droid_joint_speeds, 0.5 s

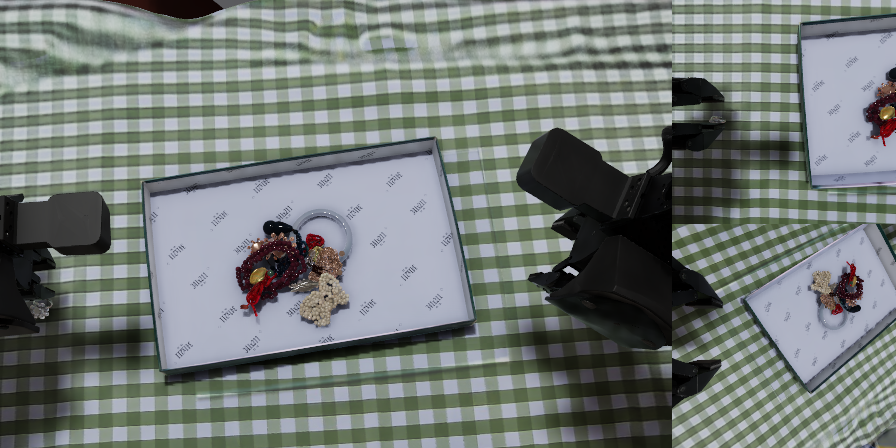R joints -27 -59 41 -132 -50 79 15, 349 -197 145, 17 30 -94, 87 -50 0, 50. L joints -51 70 -82 -114 3 43 -58, 375 322 82, 0 -10 -100, -100 -2 0, 21. Camera 158 27 904, 30 -2 -95, -6 -100 0

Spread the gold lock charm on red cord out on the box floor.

[0.00, 0.00, 0.00, 0.00, 0.00, 0.00, 0.00, 0.53, 0.17, -0.13, 0.37, -0.29, 0.70, 0.82, 0.58, 0.75]
